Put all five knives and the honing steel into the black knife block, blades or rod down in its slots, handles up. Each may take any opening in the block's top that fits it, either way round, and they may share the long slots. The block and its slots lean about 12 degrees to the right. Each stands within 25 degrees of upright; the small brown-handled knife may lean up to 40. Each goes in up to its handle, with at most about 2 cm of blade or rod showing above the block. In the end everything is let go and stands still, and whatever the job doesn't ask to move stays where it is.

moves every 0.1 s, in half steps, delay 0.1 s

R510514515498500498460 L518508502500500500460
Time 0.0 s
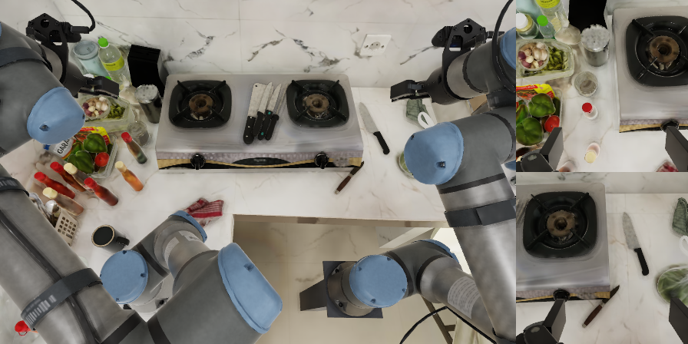C563 R593631367501587550600500499088 L407635369500588548600500499087

R519526528498498498460 L537514504500502502460
R538552552494498497460 L569528507500502504460
R547566565491496495461 L587534509501504506466
R557590580483494492475 L612546510501504508482
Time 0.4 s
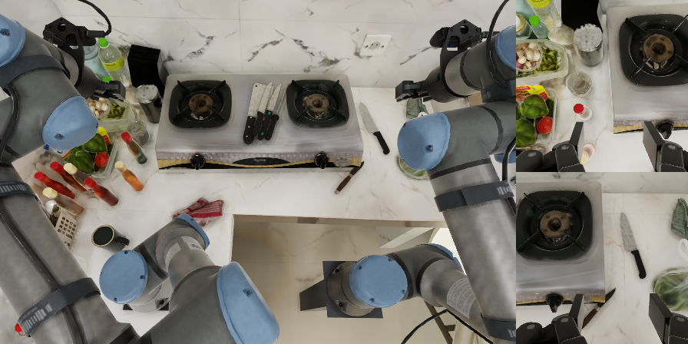C563 R599640376502589546600497501041 L420640370499588548600503497041

R559598586481492492487 L620548513503506510489
R559608586477492492500 L626552515503508512500
R559608584477490492500 L624554515505508512500
R554614577473490493500 L624556515507508511500
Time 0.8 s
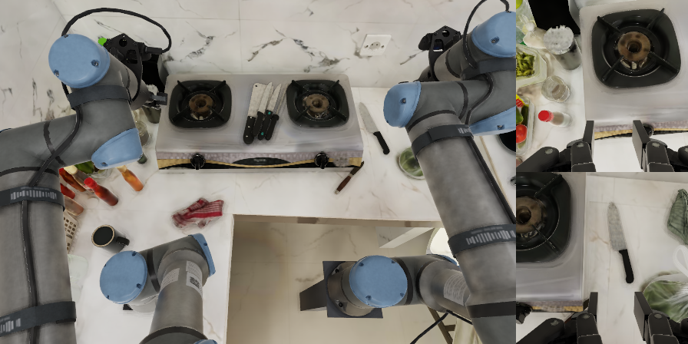C563 R609657389504593535600493507034 L439648373495587550599509494036

R554618575471488495500 L624558517511508513500
R547624567472488497500 L623558519513510513500
R543628564472486499500 L621560519517510512500
R536634553472488501500 L621562521521510508500
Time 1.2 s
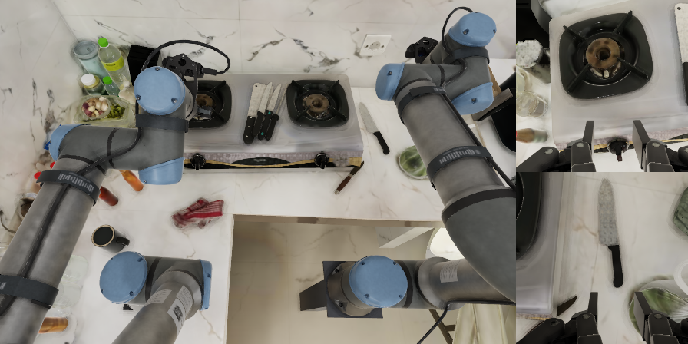C563 R617680402505598518598492516034 L461658376492582557598517489036

R533638549472488503500 L621564521527510507500
R528644535477490507500 L617566526530512501500
R523646532481492506500 L615568526534514498500
R514628519488496505500 L610574531537514488500
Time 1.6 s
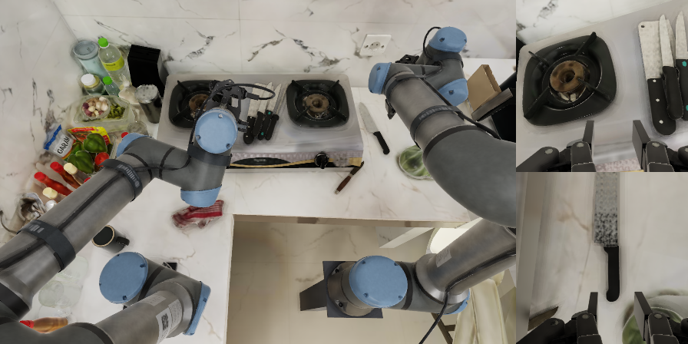C563 R623708409501600502597499523034 L485671381497567574597521485036

R508610515492498503500 L608580533540516482500
R503576506 L584578535534514478500
R502556502 L568572533526512481500
R500526500 L537554526513506489500
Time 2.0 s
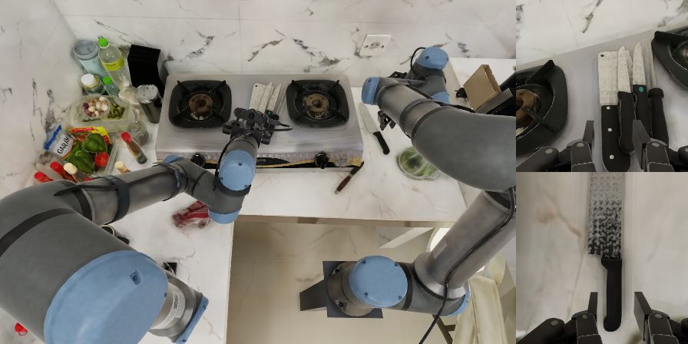C563 R624721411500600500597500524034 L499683387509552585597514481036

R500512500 L522540520506502495500
L507520509
L503506506
hold
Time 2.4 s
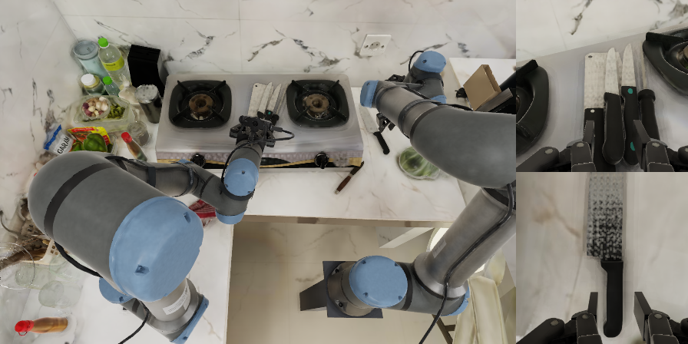C563 R624722411500600500597500524034 L502689389511550586597512481036

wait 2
R500508500 L501506506
R500518498 L501512510
R500532498 L502524520
R500542498500498500500 L503532526
R500548498 L503538530
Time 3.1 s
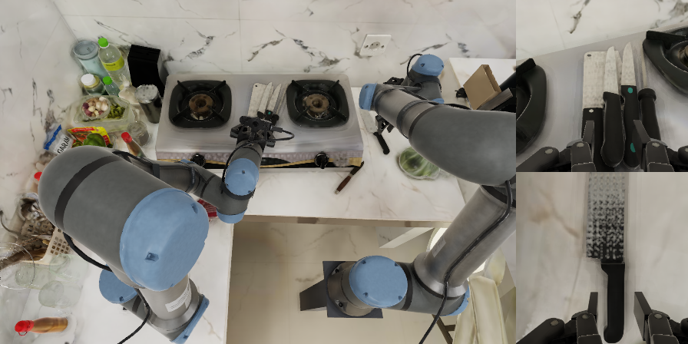C563 R624727411500600500597500524034 L502692392511550586597512481036

R500548498 L503538528500502500500
R500542498 L502534520
R500534500 L499532514
R500522500 L501520508
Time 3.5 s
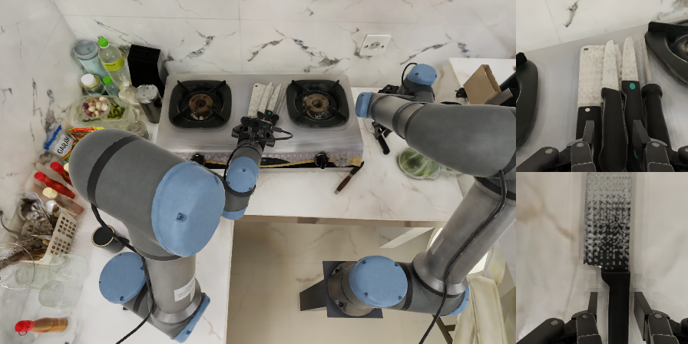C563 R624735410500600500597500525034 L502698395512550586597512480036

R500512500 L499512506
R500504500 L500502504
hold
hold
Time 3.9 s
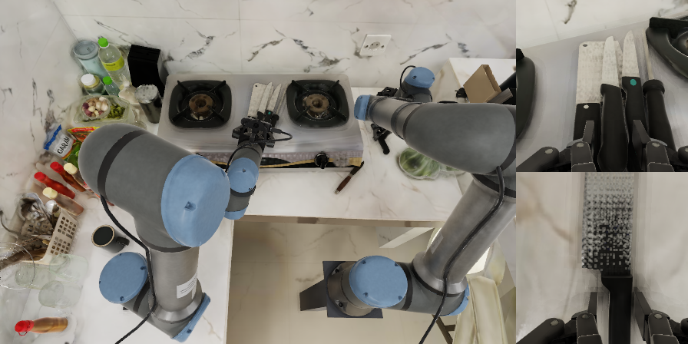C563 R624736410500600500597500525034 L502700396512550586597512480036

hold
R500500500500500500466 L500502500500500500464
R500500500500500500466 L500500500500500500464
R500500500500500500466 L500500500500500500465
R500494498500500500474 L500500500500500500473
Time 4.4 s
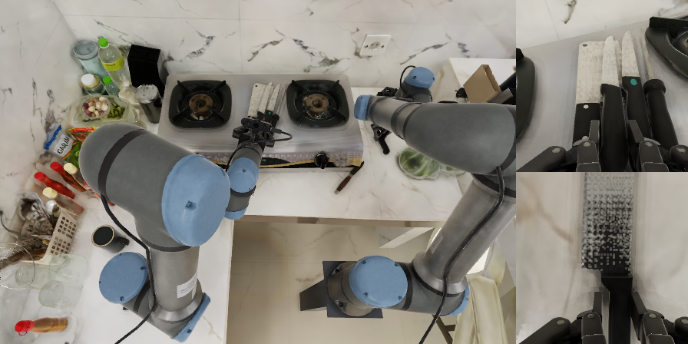C563 R624736410500600500597500525027 L502700396512550586597512480027

R500490500502500500474 L500494500500500500473
R500482500502500500474 L500488500500500500473
R500470500 L500472500
R500460500 L500460500
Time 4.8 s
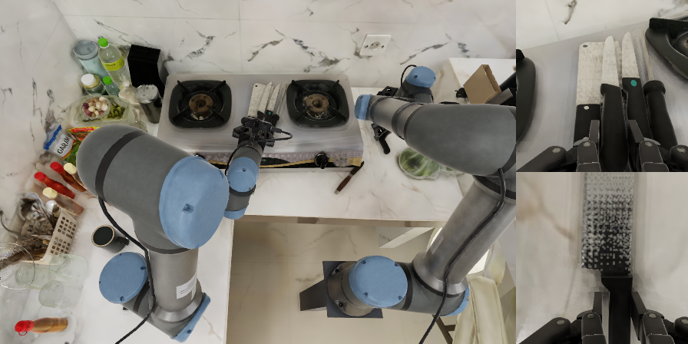C563 R623734410500600500597500525027 L502698396512550586597512480027

R500452502 L500454500
R500456502 L500458500
R500466504 L500470500
R500476502 L500480500
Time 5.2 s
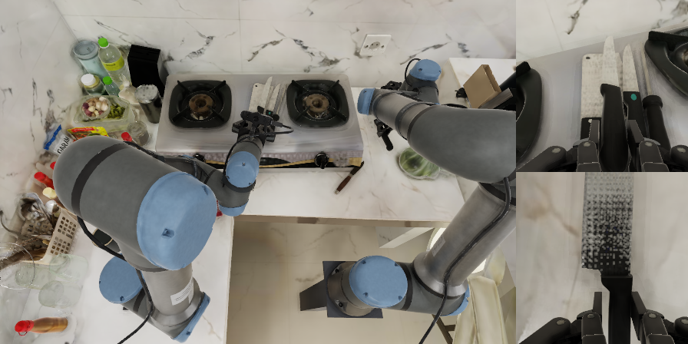C563 R623727410500600500597500525027 L502691396512550586597512480027

R500488502 L500490500
R500492502 L500494502
R500496502
R500496502
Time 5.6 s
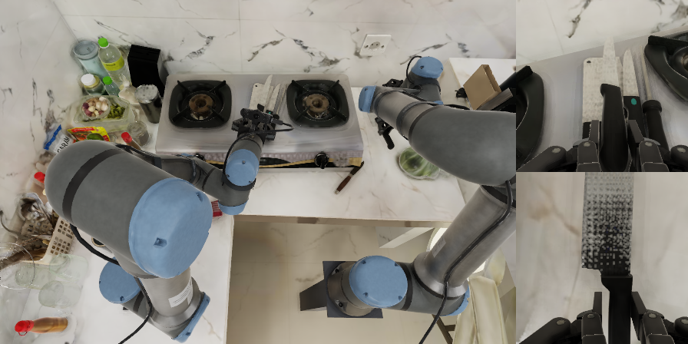C563 R624726410500600500597500525027 L502690396512550586597512480027

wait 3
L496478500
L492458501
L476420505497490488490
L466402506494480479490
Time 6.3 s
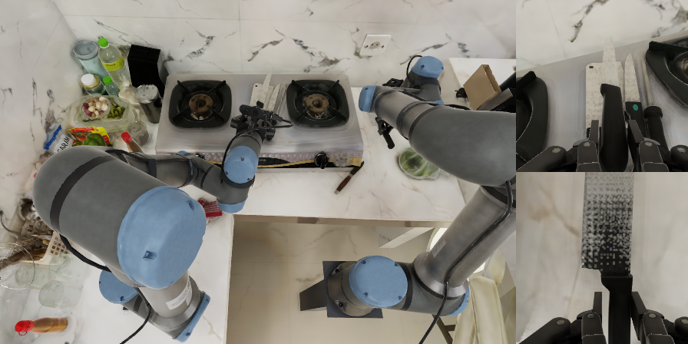C563 R624726410500600501597500525027 L501684397511550586597511481027

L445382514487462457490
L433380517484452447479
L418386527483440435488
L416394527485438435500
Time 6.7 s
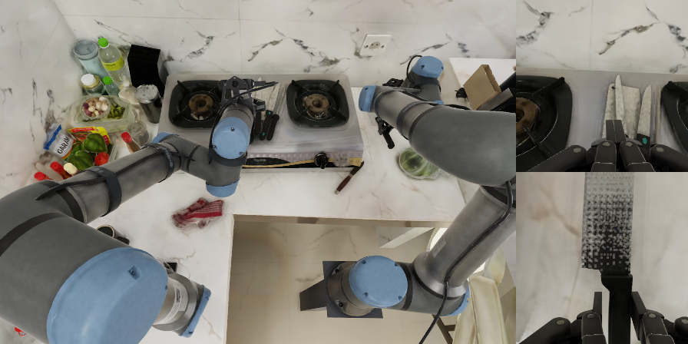C563 R624726410500600501597500525027 L488660400502556582596476514000

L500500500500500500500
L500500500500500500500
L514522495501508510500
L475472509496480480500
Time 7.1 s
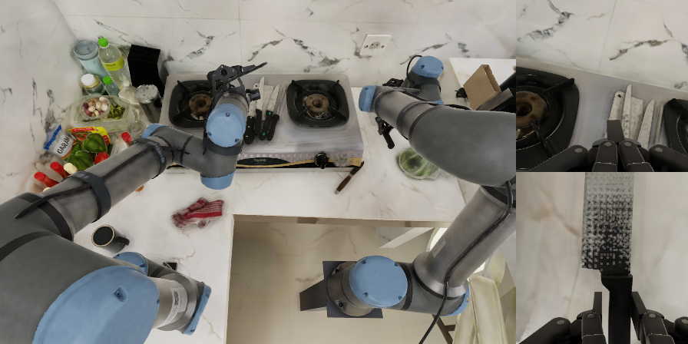C563 R624726410500600501597500525027 L486658401501557582594471519000

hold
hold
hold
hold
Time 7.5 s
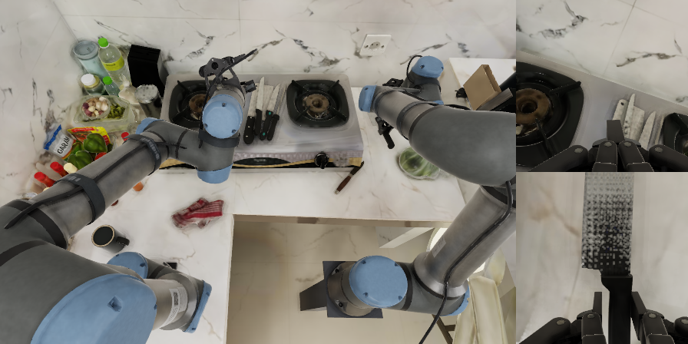C563 R624726410500600501597500525027 L486658401501557582594471520000

L515510486500502504532
L527522473501506510532
L550544457501512526531
L561562449502518538518
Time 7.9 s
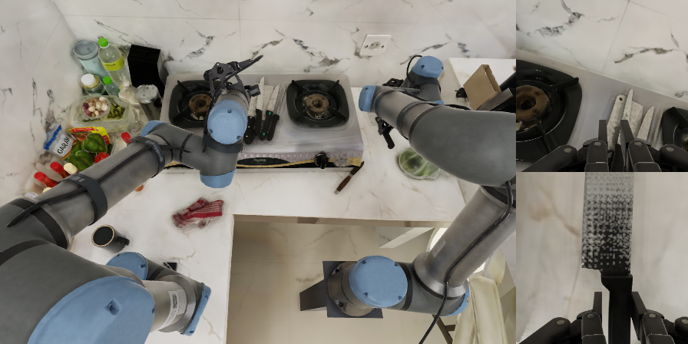C563 R624726410500600501597500525027 L490661397500557582596476517026

L574592454504528558505
L571612466506534572500
L554614494505530564500
L536600514503520548500
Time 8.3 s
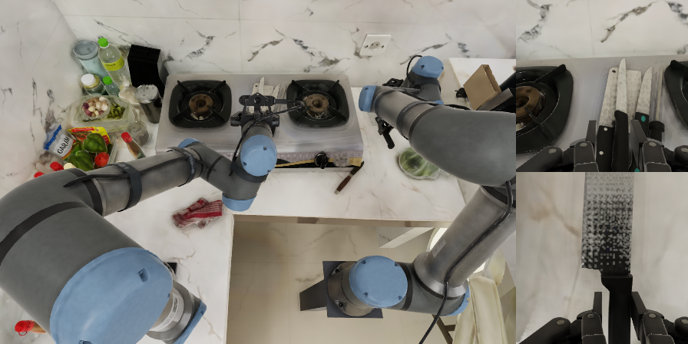C563 R624726410500600501597500525027 L502679391494553585599515498031

L514570523500510522500
L510548519501504510500
L503520512
L501510506
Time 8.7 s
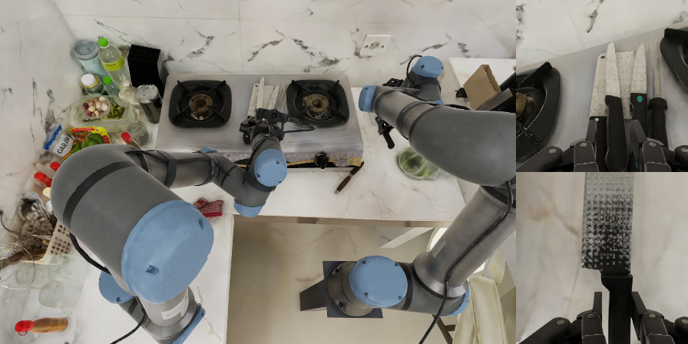C563 R624726410500600501597500525027 L505689394492552585597524494031

hold
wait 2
L499504512498500500500
L500508522
L502514538496498500500
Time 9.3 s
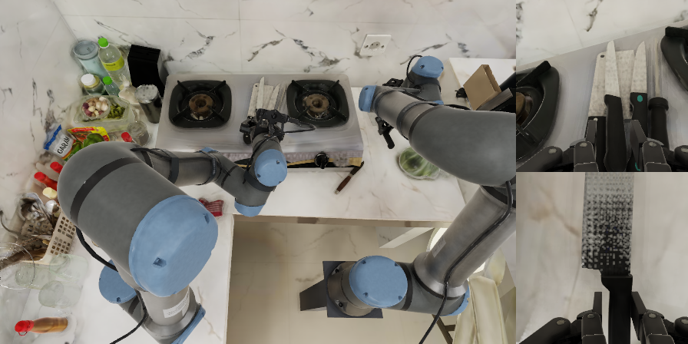C563 R624726410500600501597500525027 L505690397492552585597524494031

L505520548494498501500
L504522556492498501500
L504524556494498501500
L499530548
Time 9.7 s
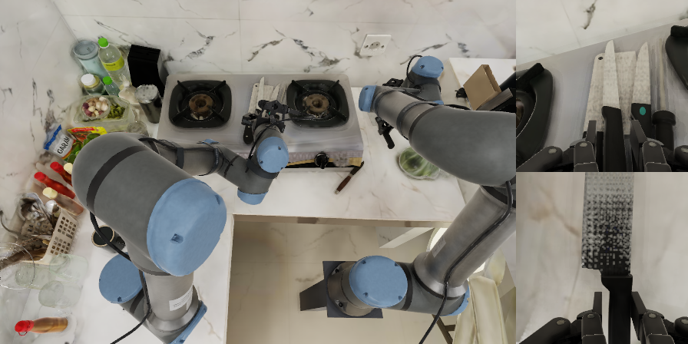C563 R624726410500600501597500525027 L505694406491555583597524495031

L496540543
L493542527
L494538517
L495526507
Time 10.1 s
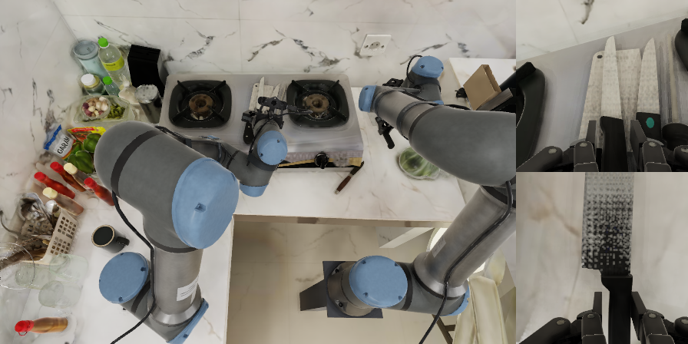C563 R624726410500600501597500525027 L504699411491555583597524495031

L496518502
L500500500500500500500
L500500500
L500496498
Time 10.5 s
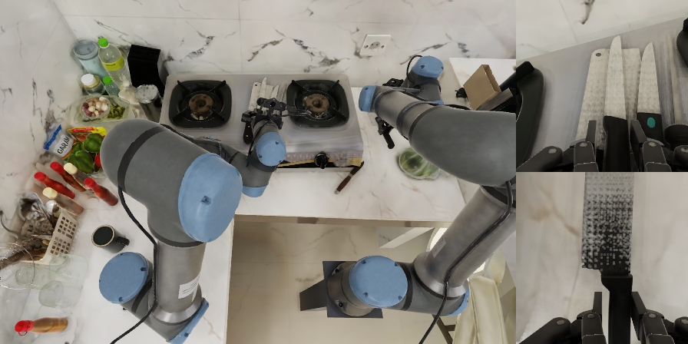C563 R624726410500600501597500525027 L504700411491555583597524495031

hold
hold
hold
hold
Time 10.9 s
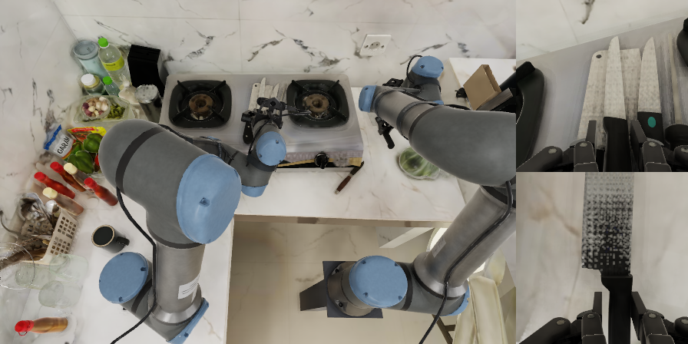C563 R624726410500600501597500525027 L504699411491555583597524495031

L500502500498500498500
L500504502497502494500
L500506504495502492500
L500506504497502492500
L500506502497502494500
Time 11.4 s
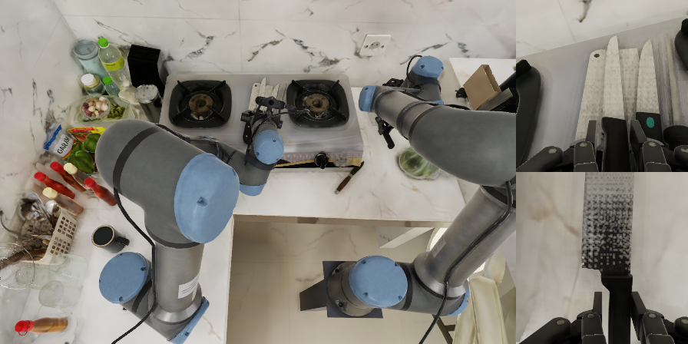C563 R624726410500600501597500525027 L505700412494557582598520494031

L500506502497502494500
L498506502
L498506500
L498504500
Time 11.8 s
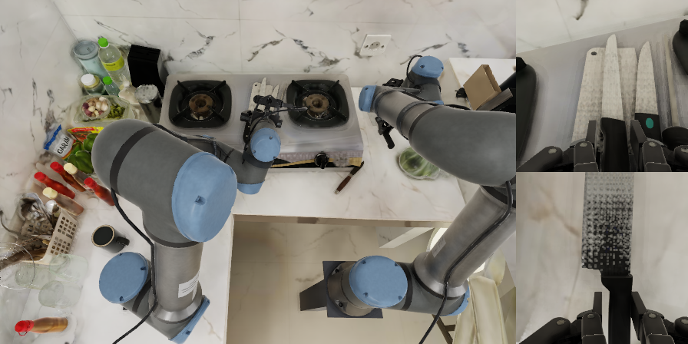C563 R624726410500600501597500525027 L505700412496557582598517493031

L498504498
L498504500
L498504500
L498504500
L498504500
L498504500
L498504500
L498504500
L498504500
L498504500
L498506500
L498510500500502502500
L498510500
L498510500
L498508498498500500468
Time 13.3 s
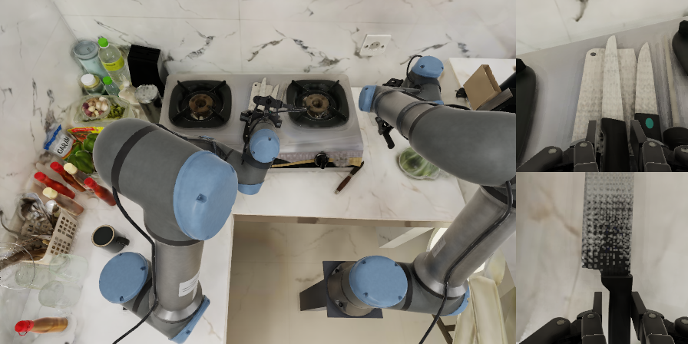C563 R624726410500600501597500525027 L505700412497557582598517492031

L498508498498500500468
L498508498498500502470
L498508498498500502473
L500498498498500502478
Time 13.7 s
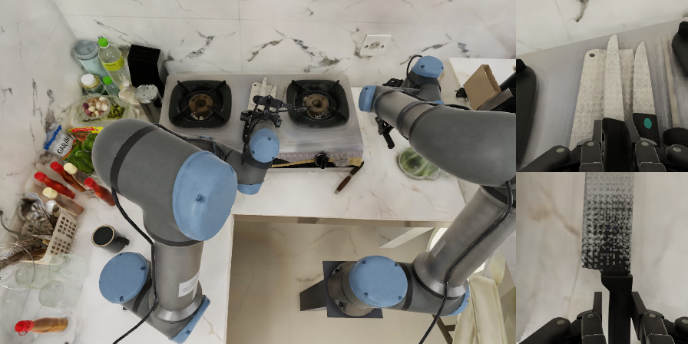C563 R624726410500600501597500525027 L505699412497556583598517492016

L500496498498500502483
L500480496496500502484
L502468498498500500486
L502458500500500500493
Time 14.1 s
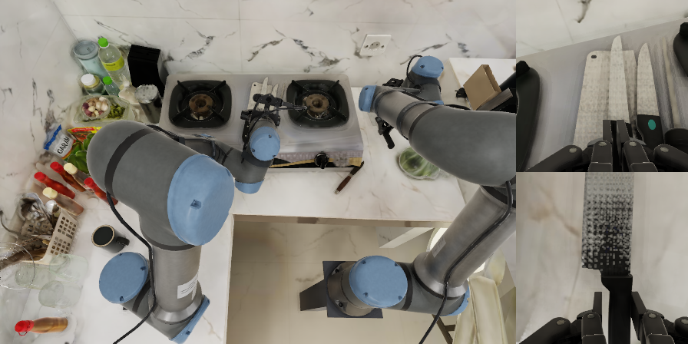C563 R624726410500600501597500525027 L504697412496558581598518492000

L504456502
L502468502
L502478502
L502490500
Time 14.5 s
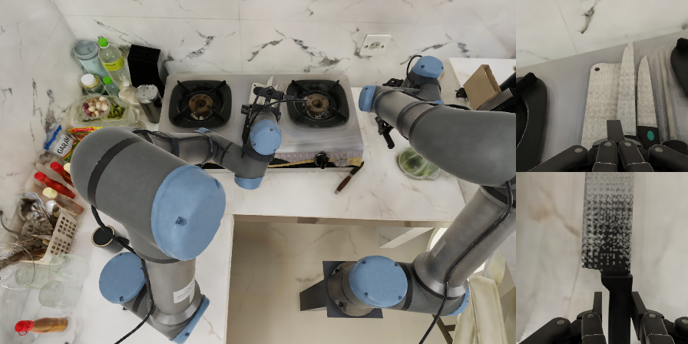C563 R624726410500600501597500525027 L504691412496558582598518492000

L502494500
hold
hold
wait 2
L499498490502502498540
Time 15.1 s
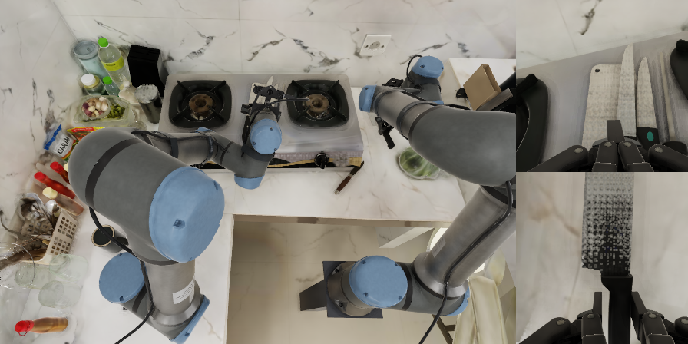C563 R624726410500600501597500525027 L504691412496557582598518492000

L498498480502502496540
L496498458501506490540
L495496448503508486530
L493496434504512479517
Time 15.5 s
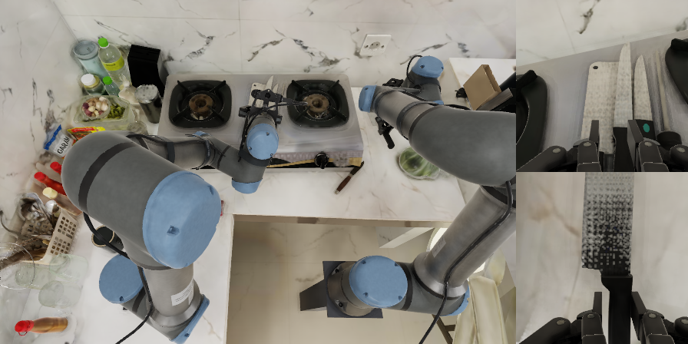C563 R624726410500600501597500525027 L504690404503556583599512488041

L491496431504512477500
L491498435504510481500
L492498445503508486500
L494500462501506492500
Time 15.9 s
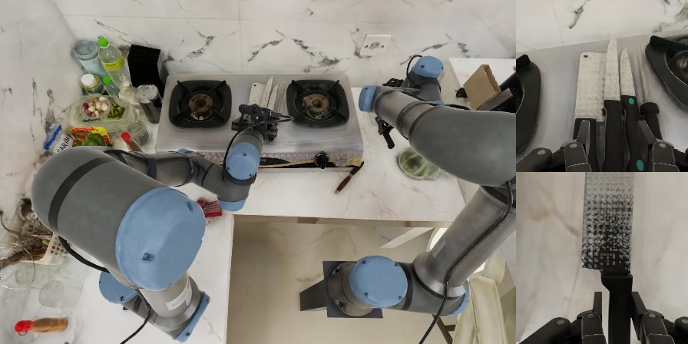C563 R624726410500600501597500525027 L503689394513553583598502483044

L495498472501504494500
L497500488
L497500494
hold
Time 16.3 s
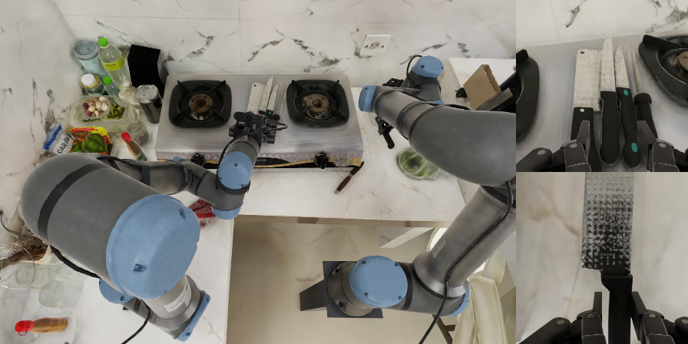C563 R624726410500600501597500525027 L502689391516552584598500481044

hold
L499508494498500502478
L499514488496500502478
L500526484498500502461
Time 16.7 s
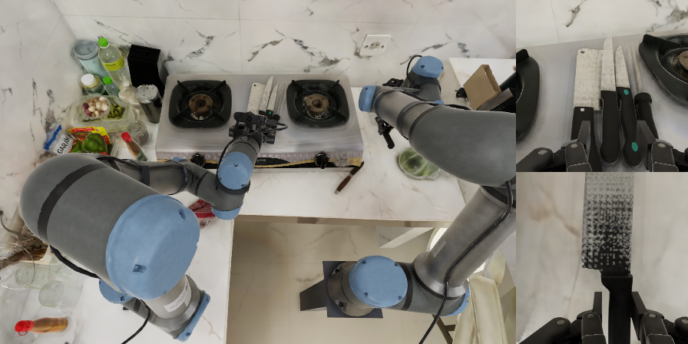C563 R624726410500600501597500525027 L502690390516553583598500481024

L501536486498500500477
L501544490500500500480
L501546494500500500495
L502542496
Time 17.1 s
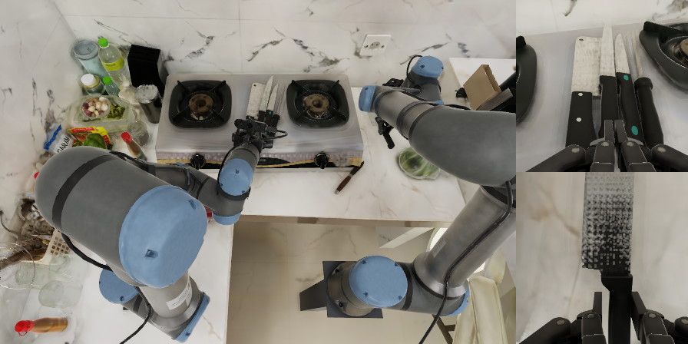C563 R624726410500600501597500525027 L502697388516553583598500481001

L500538498
L500530500
L500524502
L500516502
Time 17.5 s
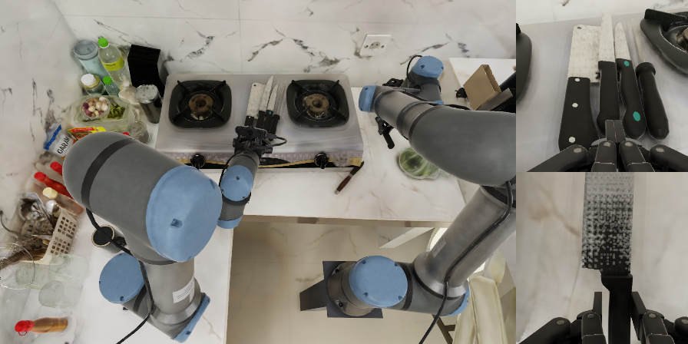C563 R624726410500600501597500525027 L503702388516553583598500481001

L500510502
L500506502498500500514
L500504504498500500513
L501502508500500500524
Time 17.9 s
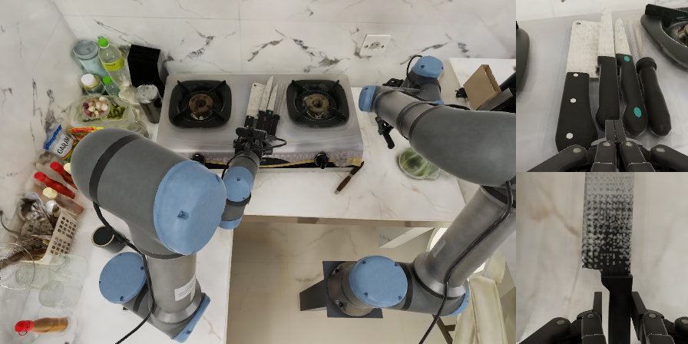C563 R624726410500600501597500525027 L503703388516554583598500481014

L501498512500500500512
L503500510500500500521
L503502508500500500512
L503502506500500500517
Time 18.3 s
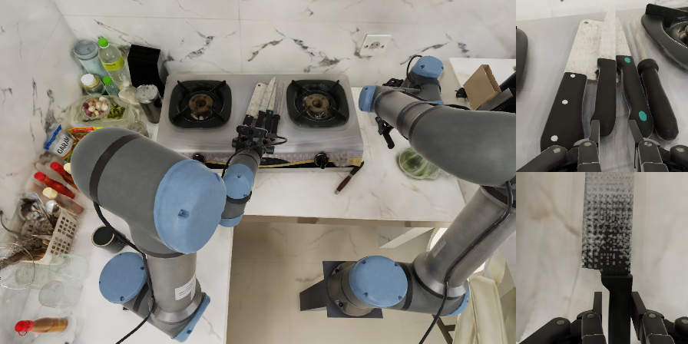C563 R624726410500600501597500525027 L503703390516554583598500481035

L500502504500500500508
L500502502500500500508
hold
hold
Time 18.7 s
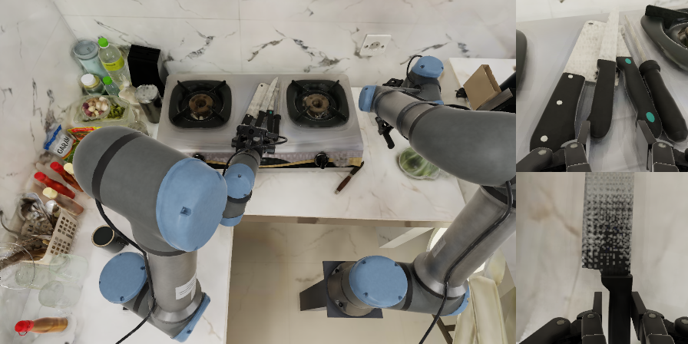C563 R624726410500600501597500525027 L503703390516553583598500481043

hold
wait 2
L498492498498502502494
L496484496496504504494
L494474505495508509489
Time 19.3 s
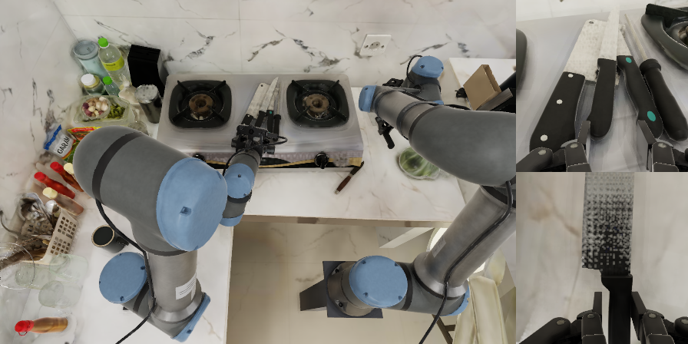C563 R624726410500600501597500525027 L503703390516555582598501480037

L494474515493510511495
L497480532493510513500
L502488542493510513500
L507500544495508509500
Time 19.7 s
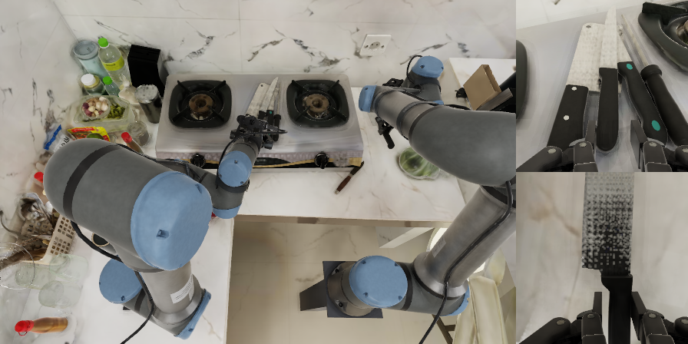C563 R624726410500600501597500525027 L502700395517560578596508473032

L508504537494506505500
L507508523
L506506515
L503504506
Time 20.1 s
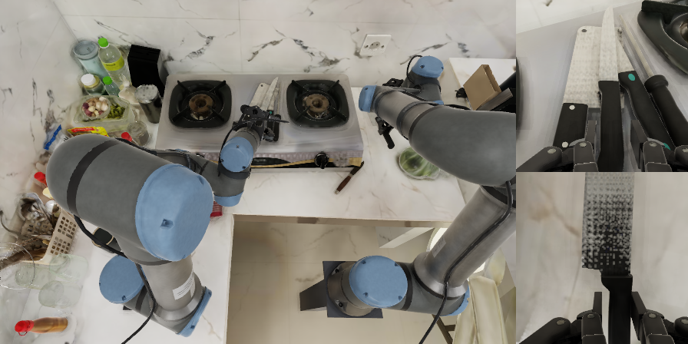C563 R624726410500600501597500525027 L503701399517562577595509471032

L502498504
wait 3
L500500502
L500504500
L500508500
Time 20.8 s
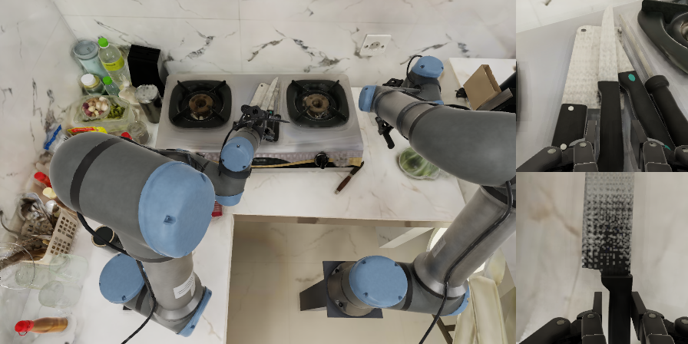C563 R624726410500600501597500525027 L504701400517561577595509471032

L498512500
L500510498504500500500
L503508494508498497500
L505506491512496497500
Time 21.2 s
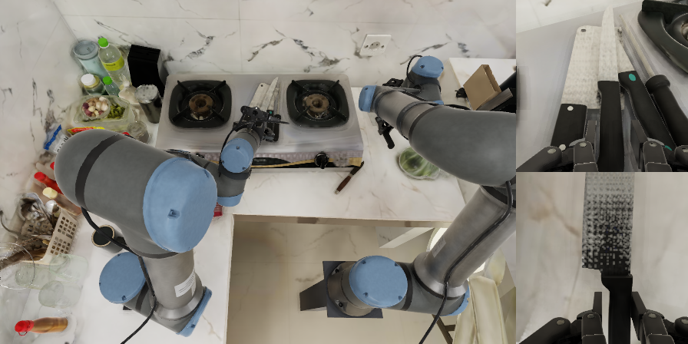C563 R624726410500600501597500525027 L504702400518559579596509472032

L507508489512496497500
L503508490514496497500
L501508488516496496500
L497508490512498497500
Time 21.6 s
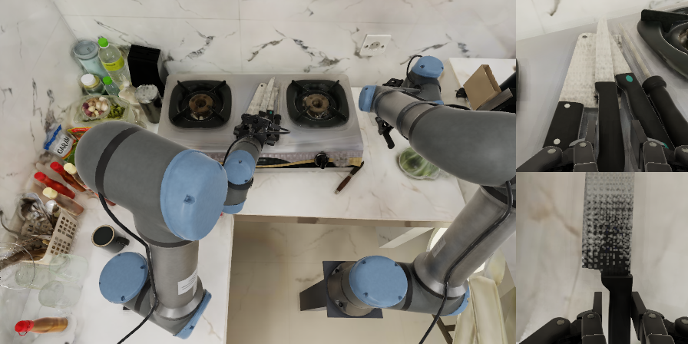C563 R624726410500600501597500525027 L504702398517550585597509476032

L495508492508500499500
L496506496
L496506498
L498504498
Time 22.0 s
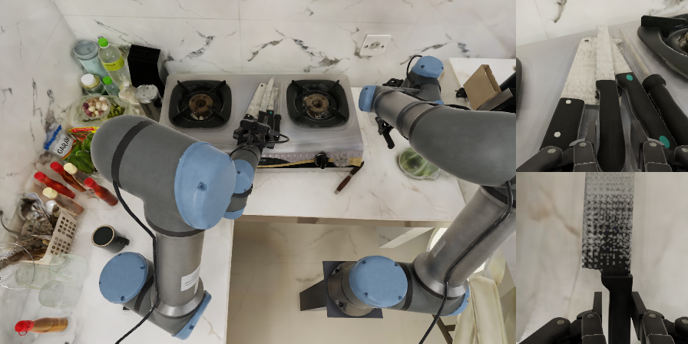C563 R624726410500600501597500525027 L504703397517548586597509476032

L498504498
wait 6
L498502498497496494500
L496504496497492490500
L496504498497492490500
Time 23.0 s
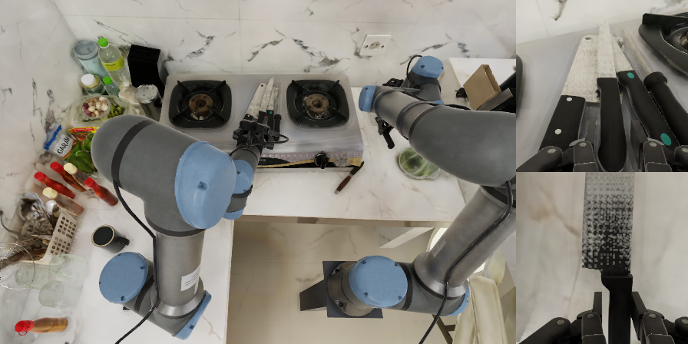C563 R624726410500600501597500525027 L503704397517549586597506477032

hold
L502500500500500500467
L502498500500500500467
L502498500500500500468
